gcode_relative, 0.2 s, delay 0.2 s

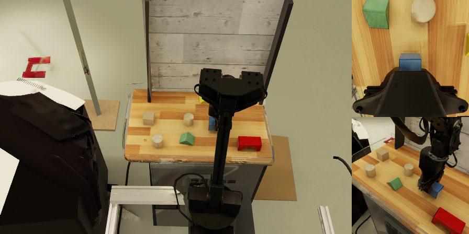R 272 -37 31, 2 0 -100, 100 -8 2, 29. Camera -298 70 809, 60 2 -80, 2 -100 0

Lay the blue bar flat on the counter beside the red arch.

G91 G1 X-0.6 Y-0.1 Z-0.3 A0.0 B0.0 C0.0 S0.0
